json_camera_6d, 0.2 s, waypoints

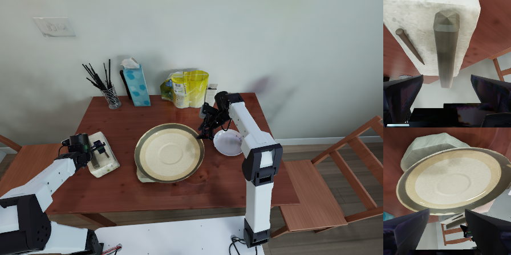R 36 26 790, -64 50 59, -15 67 -73, 53. L -488 117 818, -42 1 91, -80 46 -37, 74. Camera 831, 0 -63 -77
{"right": {"position": [0.036, 0.026, 0.790], "rotation": [0.758, 0.549, 0.352, -0.146, 0.669, -0.729], "gripper": 0.053}, "left": {"position": [-0.488, 0.117, 0.818], "rotation": [0.423, 0.887, 0.182, -0.805, 0.461, -0.375], "gripper": 0.074}}

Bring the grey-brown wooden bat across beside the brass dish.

{"right": {"position": [0.036, 0.026, 0.790], "rotation": [0.758, 0.548, 0.352, -0.145, 0.669, -0.729], "gripper": 0.054}, "left": {"position": [-0.488, 0.116, 0.819], "rotation": [0.421, 0.888, 0.182, -0.806, 0.459, -0.373], "gripper": 0.074}}
